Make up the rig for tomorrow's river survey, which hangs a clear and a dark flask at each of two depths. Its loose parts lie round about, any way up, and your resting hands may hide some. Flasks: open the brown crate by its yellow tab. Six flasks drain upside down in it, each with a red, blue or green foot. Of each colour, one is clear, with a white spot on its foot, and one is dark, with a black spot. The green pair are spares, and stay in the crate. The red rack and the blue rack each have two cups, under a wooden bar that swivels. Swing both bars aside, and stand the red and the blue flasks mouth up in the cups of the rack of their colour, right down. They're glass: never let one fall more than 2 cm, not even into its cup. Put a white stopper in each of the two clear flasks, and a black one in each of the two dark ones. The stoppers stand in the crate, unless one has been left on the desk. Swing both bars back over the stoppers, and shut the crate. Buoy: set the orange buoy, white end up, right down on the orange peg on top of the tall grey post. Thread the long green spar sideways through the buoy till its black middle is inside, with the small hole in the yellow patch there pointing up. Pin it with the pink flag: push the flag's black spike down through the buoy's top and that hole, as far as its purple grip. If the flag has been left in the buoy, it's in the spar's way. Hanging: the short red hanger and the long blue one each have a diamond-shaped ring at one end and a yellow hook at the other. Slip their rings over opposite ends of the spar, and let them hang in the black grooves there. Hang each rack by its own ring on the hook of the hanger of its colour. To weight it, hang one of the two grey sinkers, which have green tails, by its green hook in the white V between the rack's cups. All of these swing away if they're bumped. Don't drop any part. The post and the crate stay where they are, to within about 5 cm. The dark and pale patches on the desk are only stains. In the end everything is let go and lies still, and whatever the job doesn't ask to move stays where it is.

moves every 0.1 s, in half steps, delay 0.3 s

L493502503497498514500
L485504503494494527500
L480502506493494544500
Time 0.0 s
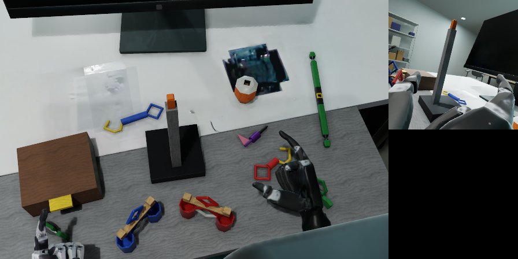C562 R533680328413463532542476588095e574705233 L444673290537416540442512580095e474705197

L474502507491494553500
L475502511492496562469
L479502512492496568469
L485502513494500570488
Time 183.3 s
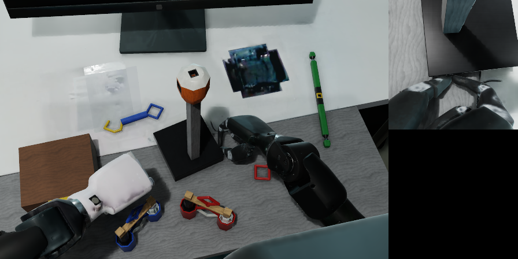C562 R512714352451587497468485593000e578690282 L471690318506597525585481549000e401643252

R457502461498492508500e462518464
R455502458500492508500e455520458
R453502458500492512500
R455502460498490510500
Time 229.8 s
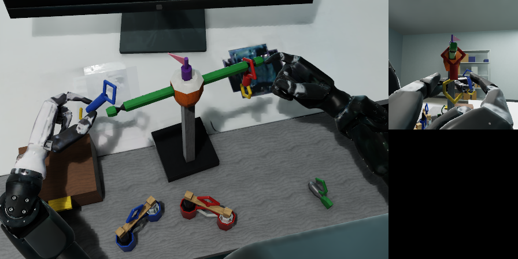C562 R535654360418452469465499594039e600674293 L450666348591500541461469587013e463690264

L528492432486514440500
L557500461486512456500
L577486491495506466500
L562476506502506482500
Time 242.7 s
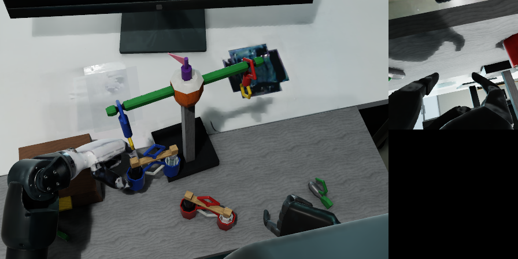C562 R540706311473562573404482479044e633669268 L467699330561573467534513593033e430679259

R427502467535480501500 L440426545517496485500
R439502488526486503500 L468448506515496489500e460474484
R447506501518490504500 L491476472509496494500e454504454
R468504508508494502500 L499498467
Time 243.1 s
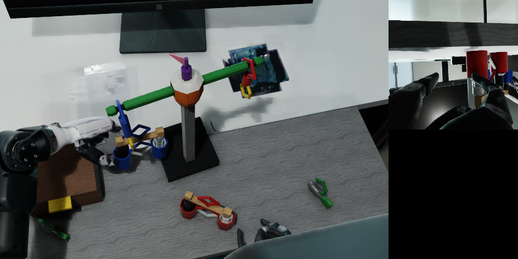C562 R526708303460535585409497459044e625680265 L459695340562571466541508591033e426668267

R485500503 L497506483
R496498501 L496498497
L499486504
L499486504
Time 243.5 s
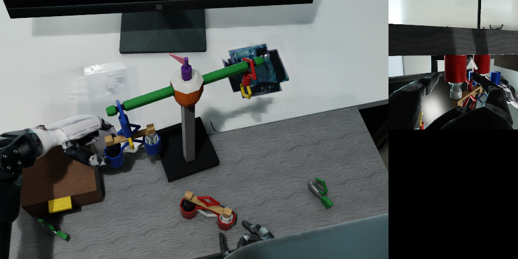C562 R518709303455526586411500454044e619684266 L457691337564571470541502591033e421666264

L499488504
L499488504
L499492504
L500496502
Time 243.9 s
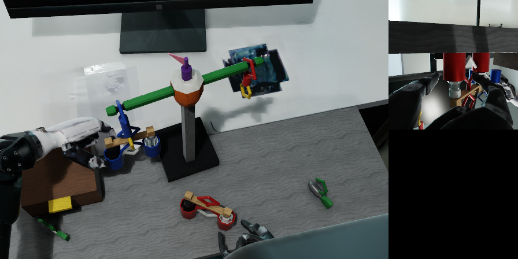C562 R518709303455526585412500453044e619684266 L457691336564570470540502591033e421667263

hold
hold
hold
L497494505500498498500
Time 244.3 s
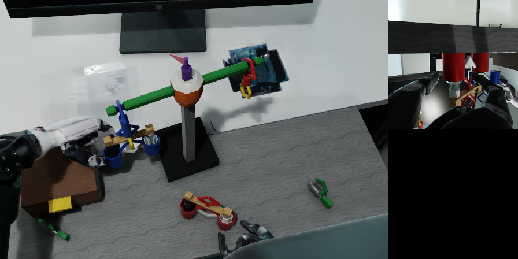C562 R518709303455526585412500453044e619684267 L457690337565570471540501592033e421667263

L492490509501498494500
L496494501
L502502490
L507510483e484502478
L506514481e482502476
L500520478497500504500
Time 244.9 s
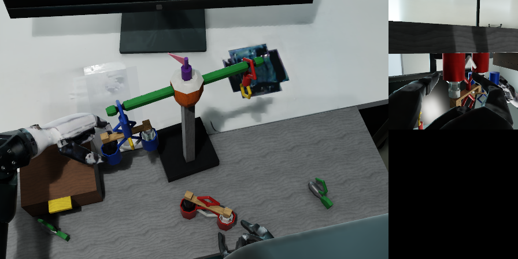C562 R518709303455526585412500453044e619684267 L456689337567569472539500592033e420666263

L502520480
L506522481
L506524483
L503524486
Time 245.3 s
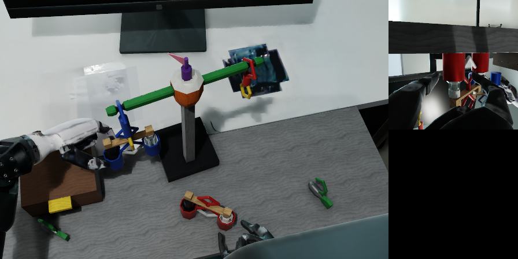C562 R518709303455526585412500453044e619684267 L457690335567569473539499592033e418667260

L502524490
L501522494
L503520495
L501520494
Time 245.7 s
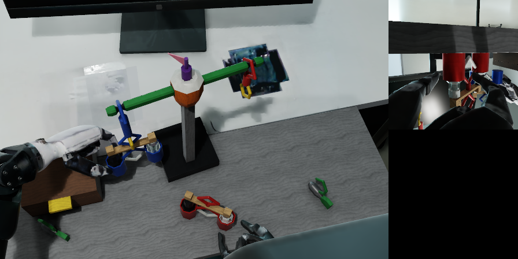C562 R518709303455526585412500453044e619684267 L458692333567569473539499592033e418669258

L501520494
L501522494
L503522495
L503516495
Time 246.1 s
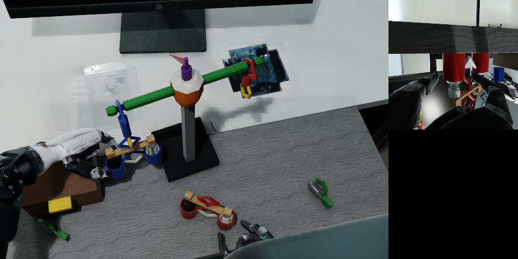C562 R518709303455526585412500453044e619684267 L457694332567569473538499593033e418670257

L505512497e496498497
L503508496
L501508496
L498504498
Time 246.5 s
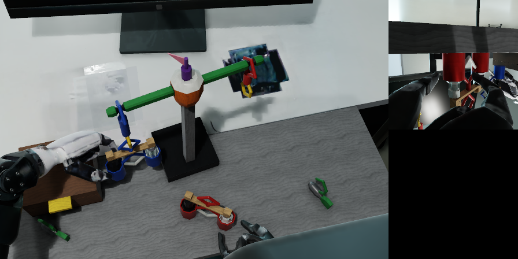C562 R518709303455526585412500453044e619684267 L457696332567569473538499593033e418670256

hold
hold
hold
hold
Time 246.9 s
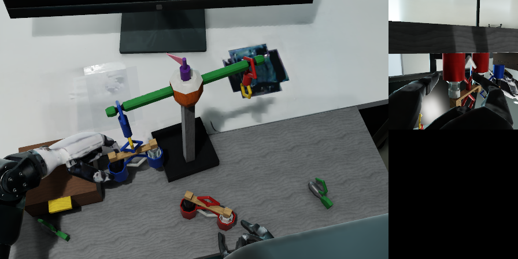C562 R518709303455526585412500453044e619684267 L458697332567569472538500592033e418670256

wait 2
R496502509 L500500500500500502537
R492504521500502498500 L500500500500500502537
R489502526 L487488503500500500520
R487498524 L476480507
R487502522 L467472512
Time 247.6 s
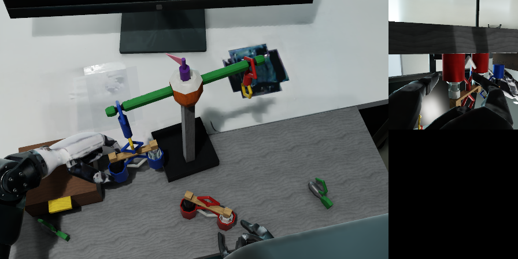C562 R518709303454526585412500453044e618684267 L459697332567569472539500592048e418670257

R489504522 L467470512
R491502514 L465464513
R494498509 L462458515
R497496504502500502475 L473452511
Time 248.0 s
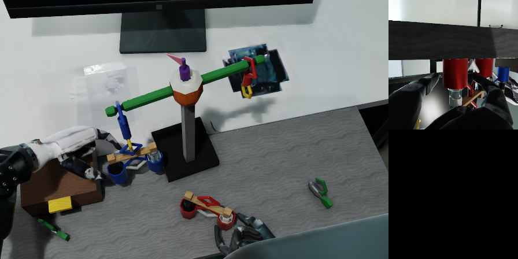C562 R516710307455526585412501453044e616684269 L455693333567569472539499592057e417667258

R500498502502500502475 L489450504
R500498502500500500488e500494510 L498472500
R500498502500502500495e500494510 L500490498
R500498502502500500495 Le493492496
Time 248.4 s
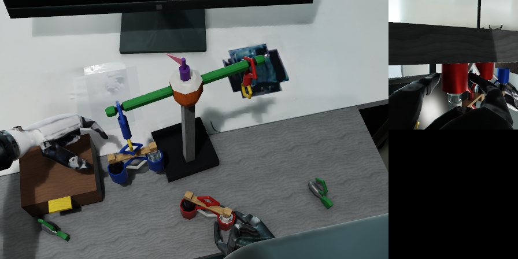C562 R515711308455526585412501453036e615684270 L449685336567569473539499592057e415661261

R500498502500500502495 L499506496
R502494502500500500505 L496506497
R502492500 L498504498
R502486500
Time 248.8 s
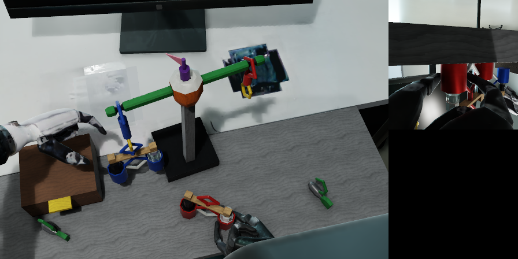C562 R515711309455526585412501453033e615684271 L449682336567569473539498592057e414659261

R500480500
R500482500
R500486502
R500490502
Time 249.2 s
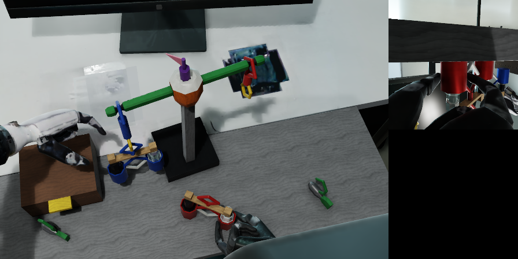C562 R515710308455527585412502453033e616683272 L449682336567569473539499592057e413659261

R498492502
R498492502
R498490502
R500492502
R500496502
R500498502
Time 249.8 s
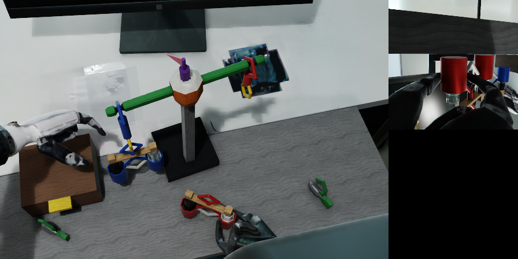C562 R515709308455527585412502453033e616683272 L449682335567569472539499592057e413659261

hold
hold
hold
R517490518503502505500
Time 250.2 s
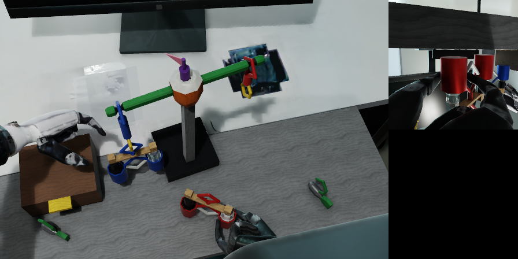C562 R515708309455526585412501453033e616682273 L449682335567569472539499592058e413659261

R533478537507504507500
R558468565511502506500
R573464582514500503500
R583464606516496491500
R584468621516492483500e534440531
R573470633505488475500e518432553
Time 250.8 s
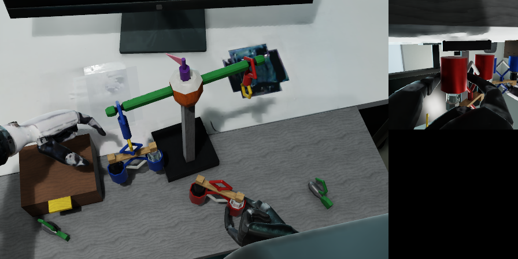C562 R521703316454521586412498453033e620678274 L449682335567569472539499592058e413659261

R562472639494490468500
R536458624491488474500
R516438613491490484500
R493426596491490494500
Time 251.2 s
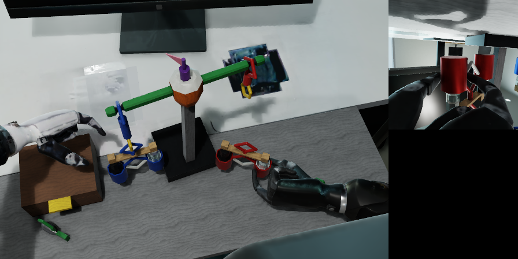C562 R535700336449525582416508446033e625667281 L449682335567569472539499592058e413659261

R481422586491492502500
R458414577499492514500
R443412570504492521500
R451440523507494524500
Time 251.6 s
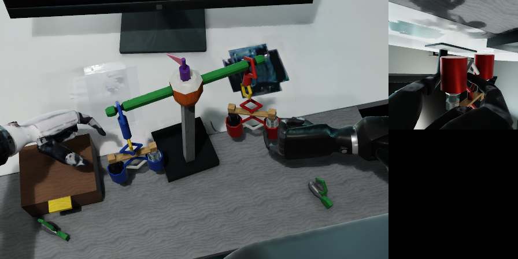C562 R539692355447538576421511439033e621655295 L449682335567569472539499592058e413659261

R468472477510496522500
R488500467503496513500
R504516482
R505510497
